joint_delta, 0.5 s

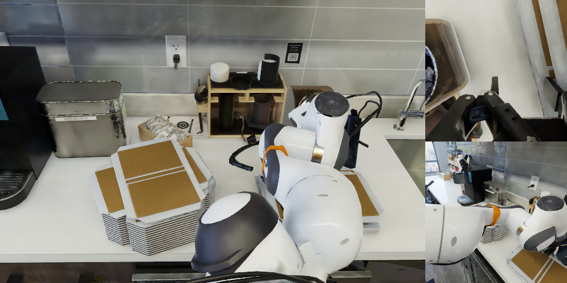R joints -75 64 59 -74 -53 141 -91, 702 -488 92, 50 -12 -86, -83 23 -52, 56. Camera -106 -212 777, 79 1 -62, 3 -100 2

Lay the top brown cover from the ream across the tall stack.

R447456517424503499507499
